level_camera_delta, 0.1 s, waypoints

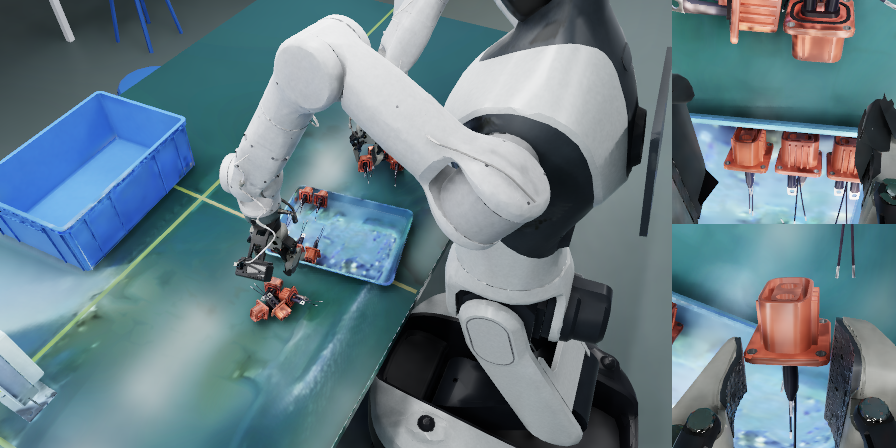R 77 876 1007, -13 99 0, 99 13 7, 37. L -130 882 665, 11 99 -10, -94 13 31, 68. Camera 980, 0 75 66, 100 0 0

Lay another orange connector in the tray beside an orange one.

R479500471506525505488 L480501479499500501501
